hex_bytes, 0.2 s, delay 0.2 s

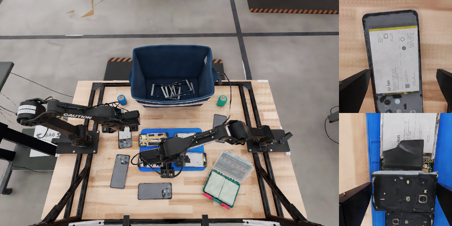R -23 875 148, -13 99 0, 0 0 100, 66. L -251 877 313, 1 99 17, 100 -2 4, 69. Camera 928, -1 91 42, 100 1 0

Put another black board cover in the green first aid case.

60A6AB73A8508085AF3F873292976E782806B10236
